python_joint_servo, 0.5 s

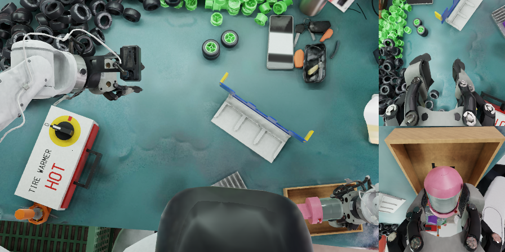R joints 45 -32 -101 -117 118 14 -5, 191 -347 60, -4 22 -98, -99 -16 0, 58. L joints -12 -26 19 -99 32 -42 -11, 441 170 285, 18 -69 -70, -98 -10 -16, 35. Camera 167 31 1299, 17 1 -99, 7 -100 0
right.servo_j([0.778, -0.551, -1.765, -2.047, 2.064, 0.247, -0.082])
right.gripper.move(0.058)
left.servo_j([-0.202, -0.456, 0.334, -1.735, 0.559, -0.727, -0.185])
left.gripper.move(0.035)

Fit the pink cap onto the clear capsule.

right.servo_j([0.729, -0.543, -1.729, -2.025, 2.058, 0.242, -0.085])
right.gripper.move(0.019)
left.servo_j([-0.223, -0.456, 0.361, -1.736, 0.558, -0.726, -0.175])
left.gripper.move(0.036)
